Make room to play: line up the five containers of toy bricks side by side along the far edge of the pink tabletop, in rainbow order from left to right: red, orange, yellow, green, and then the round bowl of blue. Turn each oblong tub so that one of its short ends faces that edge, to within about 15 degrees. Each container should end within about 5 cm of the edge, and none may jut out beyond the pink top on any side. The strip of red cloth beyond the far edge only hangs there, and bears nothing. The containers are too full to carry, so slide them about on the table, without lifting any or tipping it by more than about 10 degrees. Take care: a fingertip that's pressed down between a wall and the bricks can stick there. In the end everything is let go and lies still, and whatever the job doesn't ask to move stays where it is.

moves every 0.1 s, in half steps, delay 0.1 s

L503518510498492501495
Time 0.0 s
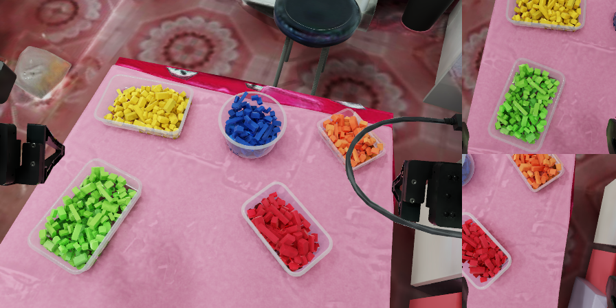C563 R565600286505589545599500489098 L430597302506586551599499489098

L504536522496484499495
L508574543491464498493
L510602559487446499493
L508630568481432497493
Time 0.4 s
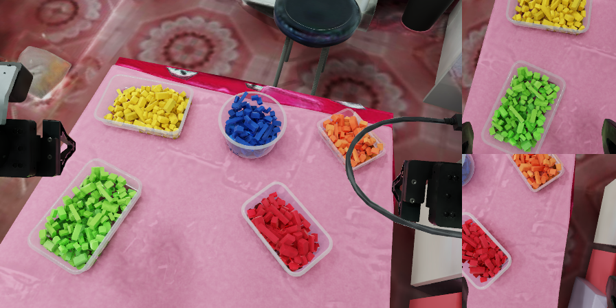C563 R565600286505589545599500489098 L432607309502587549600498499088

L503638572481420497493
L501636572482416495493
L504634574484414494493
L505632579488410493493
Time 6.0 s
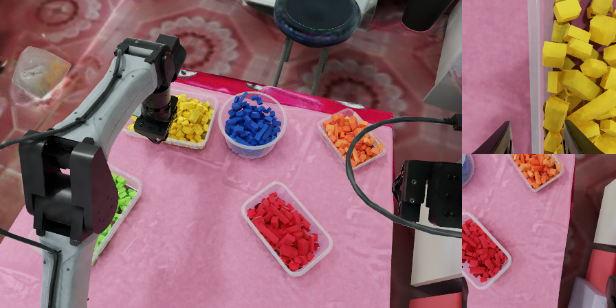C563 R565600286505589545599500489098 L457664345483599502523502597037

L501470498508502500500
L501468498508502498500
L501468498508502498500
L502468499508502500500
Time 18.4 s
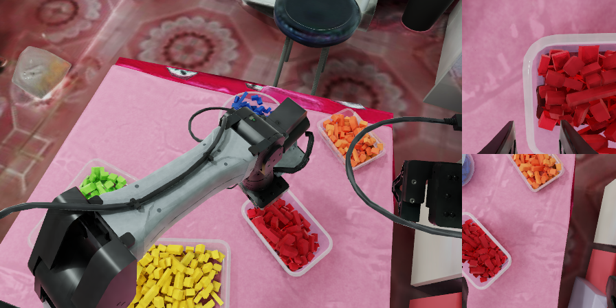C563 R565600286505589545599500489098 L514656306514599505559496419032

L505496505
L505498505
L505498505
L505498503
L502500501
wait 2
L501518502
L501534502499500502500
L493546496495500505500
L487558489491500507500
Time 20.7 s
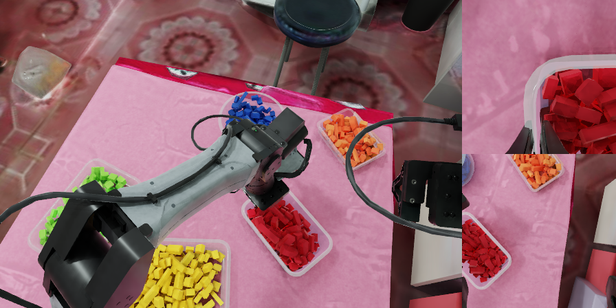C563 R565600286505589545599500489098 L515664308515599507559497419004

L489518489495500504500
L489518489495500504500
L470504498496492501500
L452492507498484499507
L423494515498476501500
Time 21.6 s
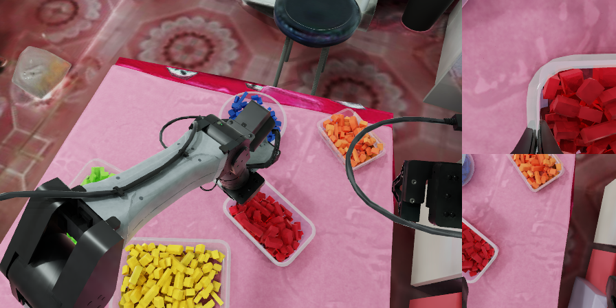C563 R565600286505589545599500489098 L499664313517598508573493432003

L365496553501478502500
L373504566499488502500
L376514578
L376514584499504504500
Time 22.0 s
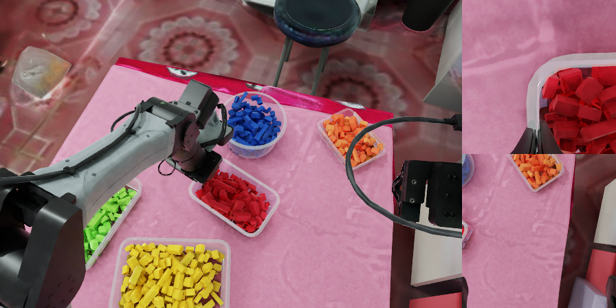C563 R565600286505589545599500489098 L480664324517598509582491443003

L376514584500508506500
L372512579500506506500
L369512575500500508500
L357514570499476513500
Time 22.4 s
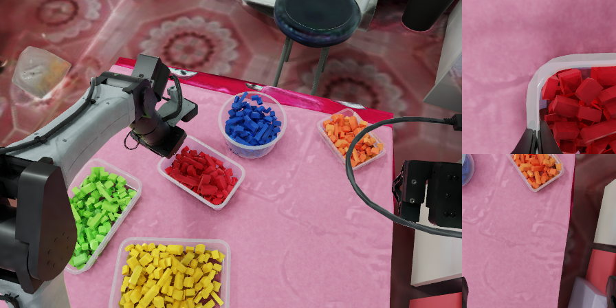C563 R565600286505589545599500489098 L462665338518598510583490445003

L344514566499454519500
L350516549497434519500
L361514538496418516500
R503522510498506501495 L380514523495410514500
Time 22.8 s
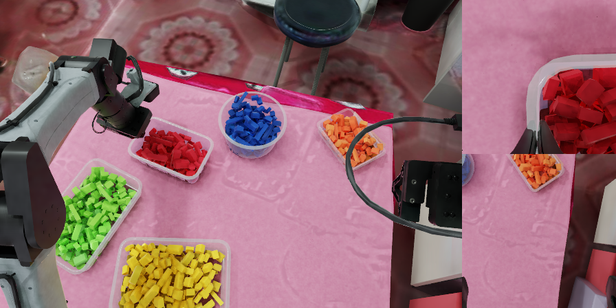C563 R565600286505589545599500489098 L443665348512598514594493468003

R505542517496512501495 L393514517497404511500
R511590534490524503493 L403514508497400511500
R515622546488536503493 L407514507497396511500
R520650550483546507493 L414514503497394511500
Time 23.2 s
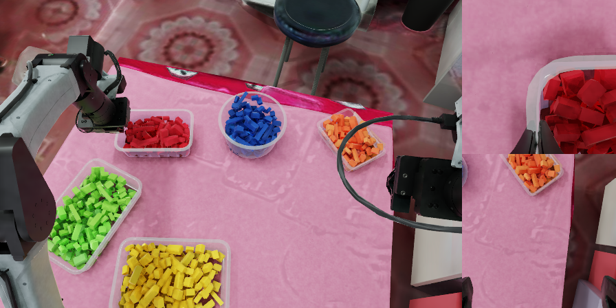C563 R567611293508590544598500482088 L432665350504599516599494511004

R522660550479552508493 L419514499494394510500
R525662553480558510493 L425514500494394510500
R526660557482562509493 L432514500494392510500
R529644567480568512493 L437514505497392511500
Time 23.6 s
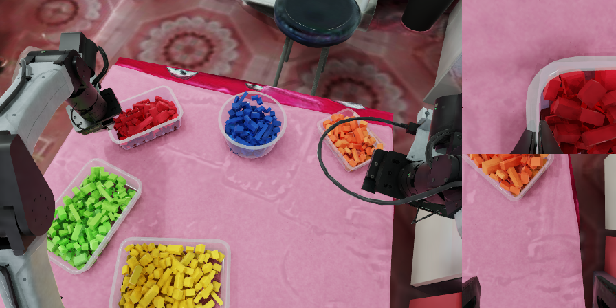C563 R570638304513594533591502458078 L426665352496599515583494555004

R531630575481574514493 L441514510497390511500
R536580602486586516493 L457514516497400511500
R544528631492596515493 L474514520497410511500
R537508612501582510493 L477508515498430509500
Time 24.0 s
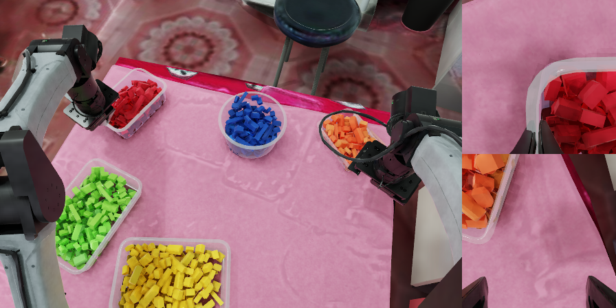C563 R575657318512599510568499427067 L423665356490599510550496587004

R529518581506562507493 L475500509500446506500
R516514535503538503493 L477500500500464506500
R509506518502522501493 L481502497498478507500
R507498509502512499493 L481506493496486507500
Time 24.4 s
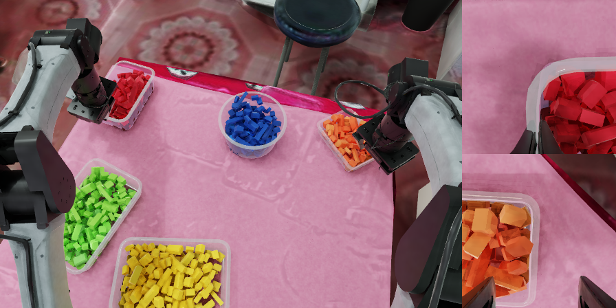C563 R577660327512599509549502413057 L423664358488599509532495595004

R507496509502508499493 L481506493496490507500
R506496507501506498493 L481506493495492505500
R506496507501504498493 L483506492495494505500
R505498505499504498493 L483506492496494507500
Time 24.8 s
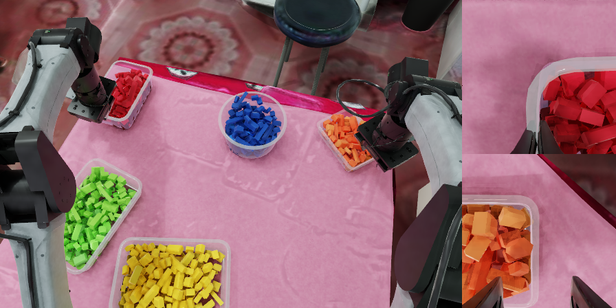C563 R577660328512599510547503412046 L423664358488599509530495595003

R505498505499502498493 L483508492496494507500
R506498507501502498493 L483508492495496505500
R506498507 L483508490495496505500
R505498505 L483508490495496505500
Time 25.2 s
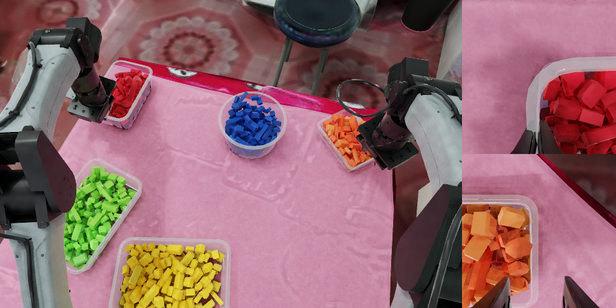C563 R577659327512599509547503412037 L423664358488599509530495595003

R505498503 L483508490493496506500
R505498505 L482508488493496506500
R505498505 L483508492496496507500
R505498505 L483508492496496507500
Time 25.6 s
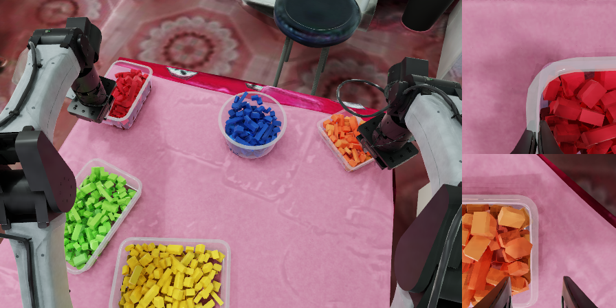C563 R577659327512599509547503412037 L423664358488599509530495595003

R505498505 L483508490495496505500
R505498505 L482508488493496506500
R505498505 L482508488493496506500
R505500503 L483508490495496505500
R504502499 L483508492495496505500
L483508490495496505500
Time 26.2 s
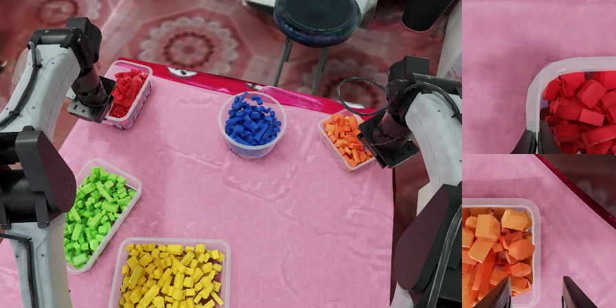C563 R577659328513599510546503411037 L423664358488599509530495595003

L483508490495496505500
L483508490495496505500
L482508488493496506500
L482508488493496506500
R501512502 L483508490495496505500
R499520504 L483508492495496505500
R499530504 L483508490495496505500
R499538504 L483508490495496505500
R497540497 L483508490493496506500
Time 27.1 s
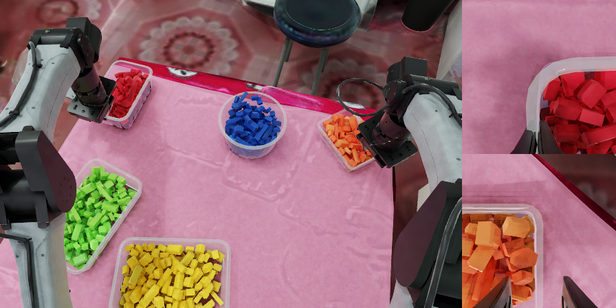C563 R578661330514598512546504411037 L423664358488599509530495595003

R495544489 L482508488493496506500
R494542487494500502495 L483508492496496507500
R495538489494500502495 L483508492496496507500
R495528489494500502493 L483508490495496505500
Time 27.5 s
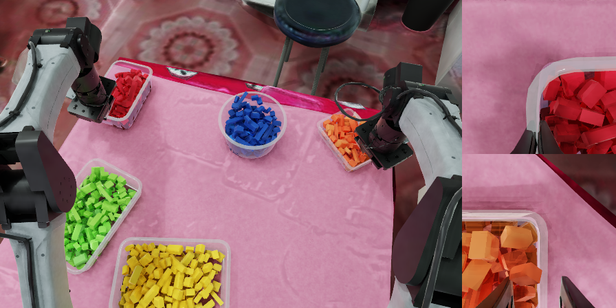C563 R578665330513598511546504411032 L423664358488599509530495595003

R495522489496500501494 L482508488493496506500
R495518489 L482508488493496506500
R495516489 L483508490495496505500
R495514491 L483508492496496507500
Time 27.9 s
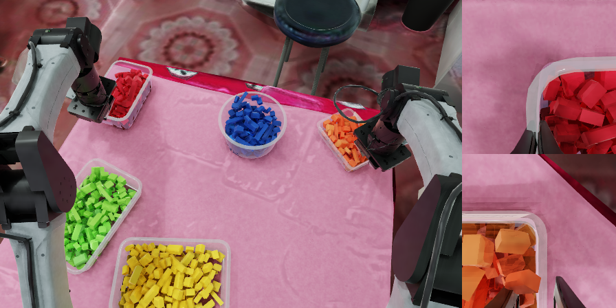C563 R578667330513599510546503411027 L423664358488599509530495595003

R495512491 L483508490495496505500
R495512491 L482508488493496506500
R497512490 L482508488493496506500
R497512490 L483508492495496505500
R495512491 L483508492495496505500
R495512491 L483508492495496505500
R495512491 L483508492495496505500
R495512491 L483508492495496505500
R495512491 L483508492495496505500
R496508493 L483508492495496505500
R499504496 L485506492495496505500
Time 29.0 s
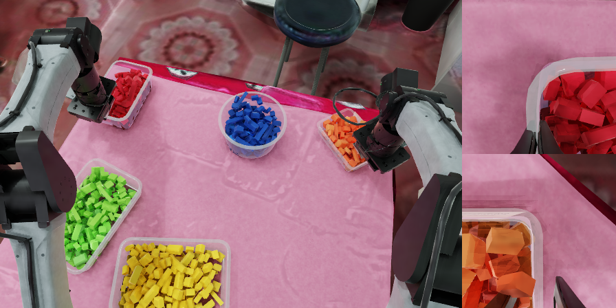C563 R578668329513599509545502411027 L423664358487599508530496595004

L486506494497496505500
L488504495
L488504495
L490506494
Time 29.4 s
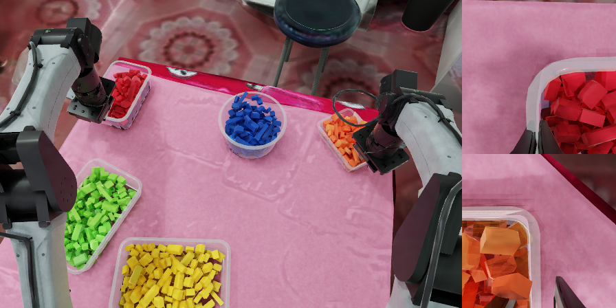C563 R578669328513599509545502411027 L422664358486599508529496596004

L490506494
L490506494
L490506494
L490506494
L490506494
R500496500500500500495 L480508487495496505514
R500496500500500500495 L470512481492496508514
R500496500500500500493 L479506491493498506516
R500496500500500500493 L495498504498500501509
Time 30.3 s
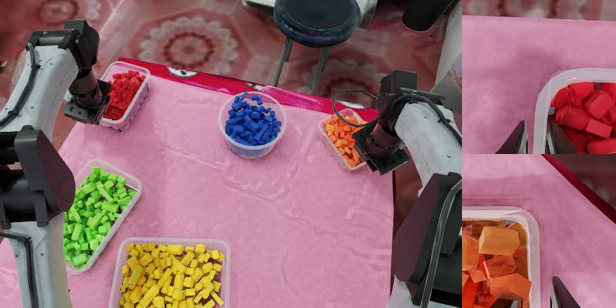C563 R578669328513599509545502411020 L418665356481598504526501596021

R500496500500500500493 L502462508508502498506
R500496500500500500493 L506428507518502497500
R501496502500500500495 L511404511524504496500
R501496502500500500495 L516380514528504495500
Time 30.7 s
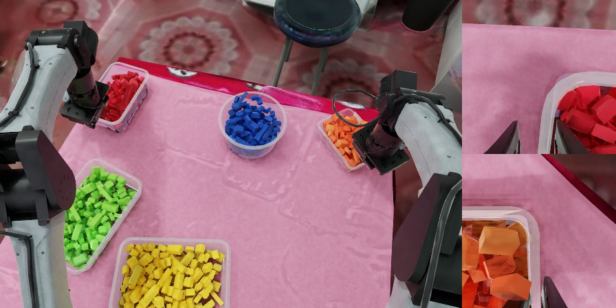C563 R578669328513599509545502411009 L417664355479598504526502597026

R501496502500500500495 L526388489522506490500
R501496504502500499495 L536408463514506484500
R485490492502494499500 L542424410503506481500
R469486477502488499500 L545436378499508480500
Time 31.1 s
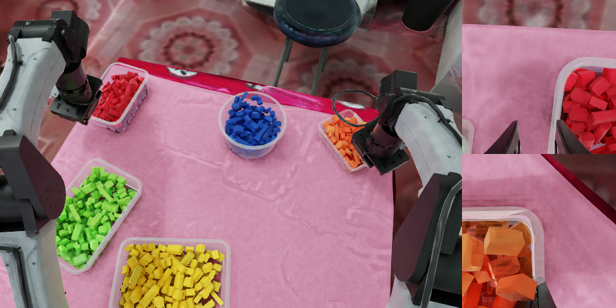C563 R578669328513599509545502411000 L418654348480598504526501597026

R445488451503484503500 L544422364499506480500
R425490438504478505500 L543406368502506479500
R410492421502474506507 L539412400507506479500
R402492415502472506500 L534428426507506479500
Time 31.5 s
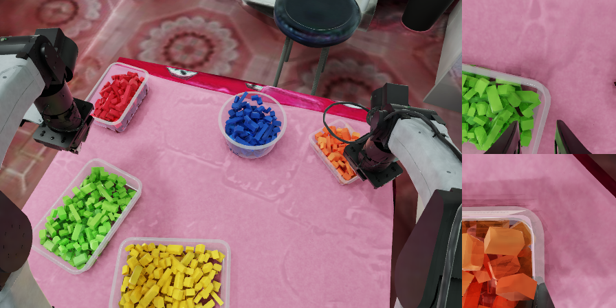C563 R569668318512599510551502414000 L421644325485599498526506596026

R397494410502474508500 L529458463506506484500
R397496412504478507500 L528476482506506484500
R404494416504480501500 L527482493506506486500
R412494420502482493500 L525480493509506487500
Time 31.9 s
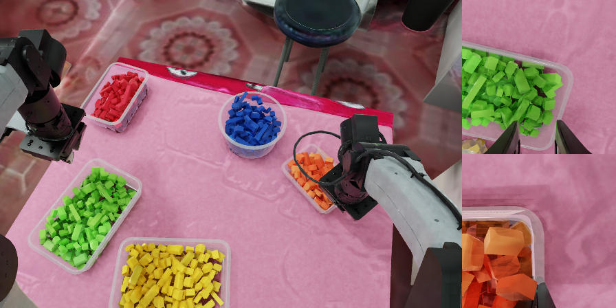C563 R554668302510599511562502422001 L421641321487599497525506597026

R405494433504482493500 L526480495509506487500
R399494443505482495500 L524478496509506487500
R387498473503484497500 L524476498509506487500
R378500500502486499500 L524476498509506487500
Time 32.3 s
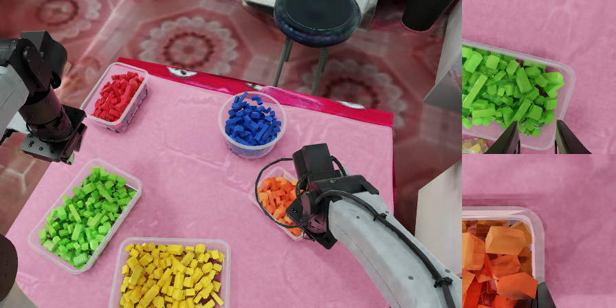C563 R536668291511598513573501432001 L421642321487599497525507596026

R376500526502492499500 L524476498509506487500
R374500547 L524476498509506487500
R376500555502508501500 L524476498511506487500
R379502558502516501500 L520478499509506489500
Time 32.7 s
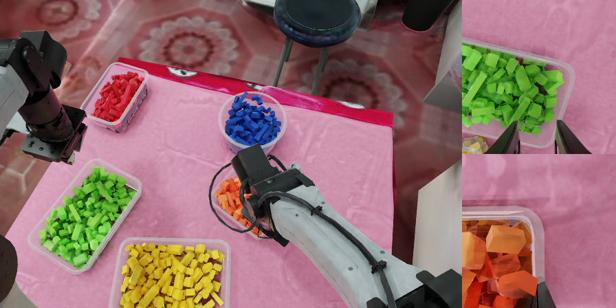C563 R515668296511598514577500436001 L422641321489599498526505597026

R377502552504528501500 L514484498507506494500
R374504549504536501500 L513494501503504495500
R370506540504542501500 L510496499503504495500
R369508538507546502500 L510496499503504495500
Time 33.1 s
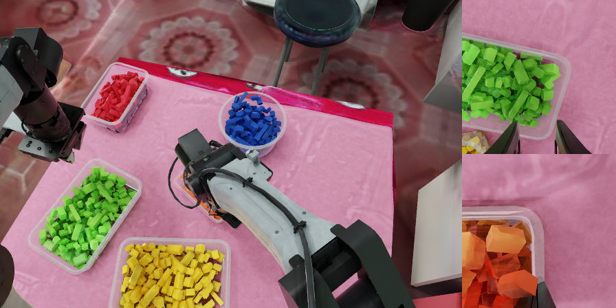C563 R495668303515598511569498427001 L423639321490600500526503597026

R378510531507544502500 L510496499503504495500
R389510526507540502500 L510496499503504495500
R421504515504532505500 L510496499503504495500
R443498511502524508500 L508494500
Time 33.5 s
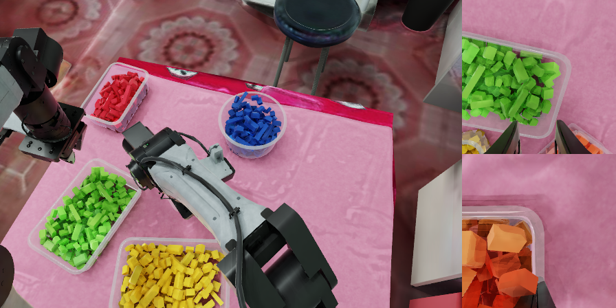C563 R477668308516598511554501416001 L423639320491600500526503596026

R468500505500516506500 L506494500
R478502502500508506500 L506494500
R484506500499504504500 L506494500
R485506498 L506494500
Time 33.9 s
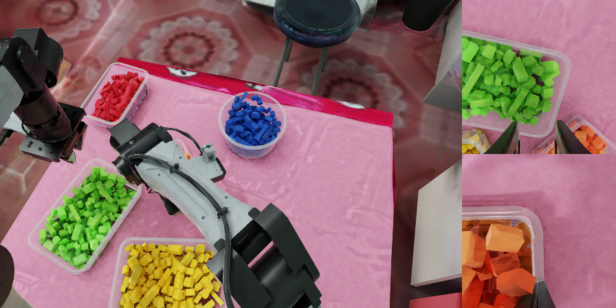C563 R475667308516598511549502413001 L424639320491600500526503596026

R485506498 L506494500
R485506500 L506494500
R485506498 L504496501
R485506500 L504498501
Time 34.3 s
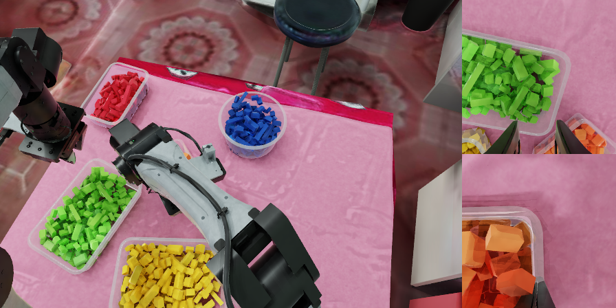C563 R475667308515598511549502413001 L424639320492600500527502596026

R485506500
R485506498
R485506500
R485506500
R485506500
R485506500
R485506500
R489506497
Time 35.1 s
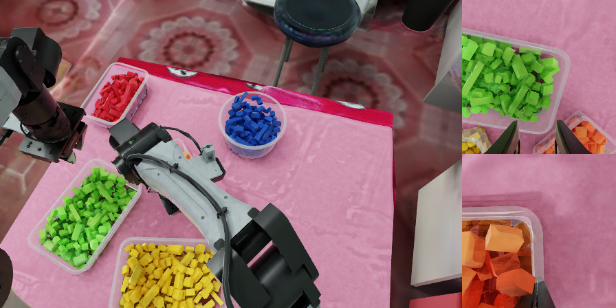C563 R474667309515598511548503413001 L424639320492600500527502596026

R493506496
R495504495
R495504495
R495504495
R495504495
R495504495
R495504495
R495504495
R497504497
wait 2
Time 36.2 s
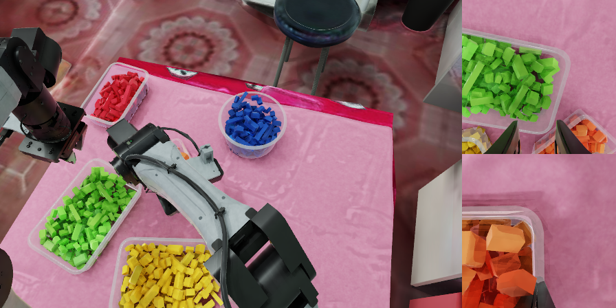C563 R474668309515598511548503412001 L424639320493600500527502596026

hold
R493496498497498505518
R487490497496496507518
R490482501499496504518
R497476503501496502508
R504464505502498499506
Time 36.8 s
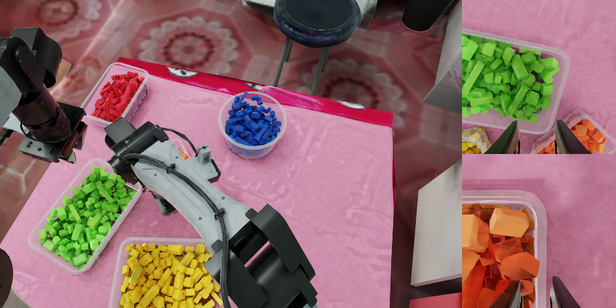C563 R471666307511599509549502413026 L424639320492600500527502596026

R505454505
R504454507501498498500
R506462507499498496500
R537452506501496498500 L510504497501514502500
